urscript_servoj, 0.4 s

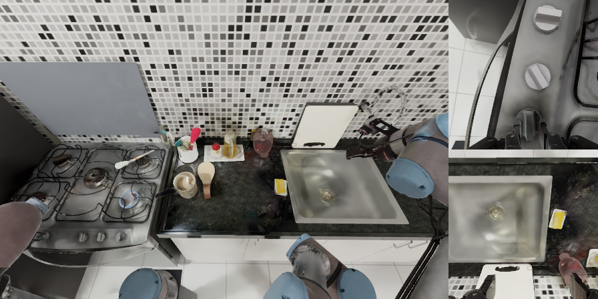R joints 45 -126 111 -95 -71 -41, 373 -397 451, 45 0 -89, 0 100 1, 87. L joints 154 -61 106 -141 -103 145, 199 916 69, 24 0 -97, 96 16 24, 25. Camera -49 71 1006, 63 1 -78, 1 -100 0
servoj([0.7822, -2.1967, 1.9458, -1.6516, -1.2469, -0.7212]) # right
rq_move(1) # right
servoj([2.6923, -1.0706, 1.8444, -2.4639, -1.7895, 2.5253]) # left
rq_move(183) # left

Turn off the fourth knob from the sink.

servoj([2.6898, -1.0597, 1.8469, -2.4745, -1.7902, 2.5229]) # left
rq_move(186) # left
